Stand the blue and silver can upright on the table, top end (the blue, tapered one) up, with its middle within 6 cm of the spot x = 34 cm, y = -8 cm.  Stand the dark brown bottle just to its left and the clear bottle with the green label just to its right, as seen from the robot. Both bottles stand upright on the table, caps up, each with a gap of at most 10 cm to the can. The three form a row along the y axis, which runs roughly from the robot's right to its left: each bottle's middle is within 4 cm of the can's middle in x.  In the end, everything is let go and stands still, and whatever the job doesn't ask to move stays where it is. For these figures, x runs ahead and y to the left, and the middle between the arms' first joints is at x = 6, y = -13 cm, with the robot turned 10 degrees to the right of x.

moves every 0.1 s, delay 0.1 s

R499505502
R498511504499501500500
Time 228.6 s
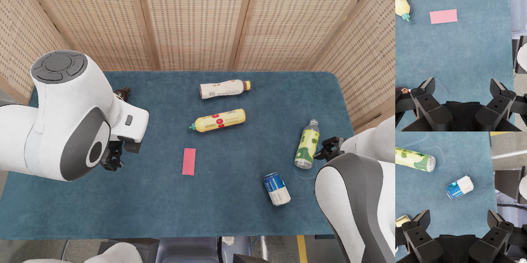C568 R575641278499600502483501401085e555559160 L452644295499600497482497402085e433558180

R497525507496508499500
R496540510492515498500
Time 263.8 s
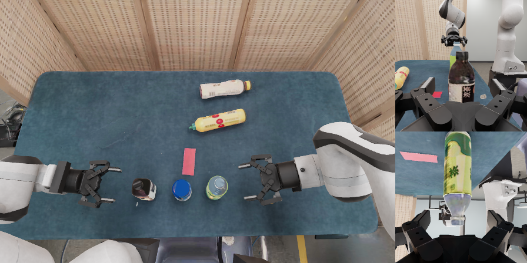C568 R532673278409541489512500401085e567552214 L439681276600500492492500400085e404569255

hold
hold
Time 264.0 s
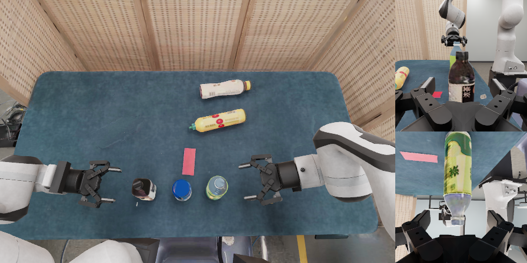C568 R532673278409541489512500401085e567552214 L439681276600500492492500400085e404569256

hold
hold
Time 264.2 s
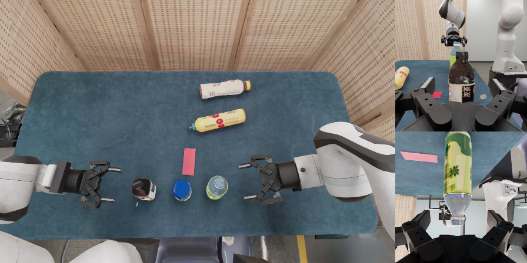C568 R532673278409541489512500401085e567552214 L439681276600500492492500400085e404569256

hold
hold
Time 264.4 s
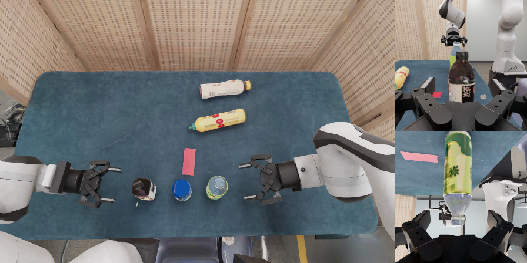C568 R532673278409541489512500401085e567552214 L439681276600500492492500400085e404569256

hold
hold
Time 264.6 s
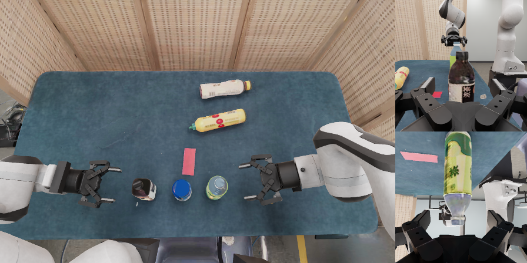C568 R532673278409541489512500401085e567552214 L439681276600500492492500400085e404569256

done
